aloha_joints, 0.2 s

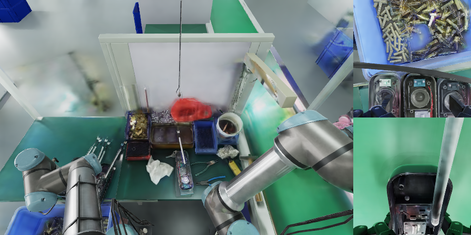R joints 23 -58 92 -96 -79 -160, 372 -611 45, 0 50 -87, -100 0 0, 74. L joints 121 -105 136 -121 -90 41, 214 489 124, 0 -1 -100, 17 98 -1, 88. Camera -64 24 980, 63 -1 -78, -2 -100 0
[2.104, -1.836, 2.371, -2.106, -1.577, 0.708, 1.00, 0.401, -1.020, 1.613, -1.677, -1.376, -2.788, 0.84]

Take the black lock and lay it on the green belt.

[2.105, -1.836, 2.371, -2.106, -1.577, 0.709, 1.00, 0.398, -0.988, 1.626, -1.720, -1.376, -2.790, 0.57]
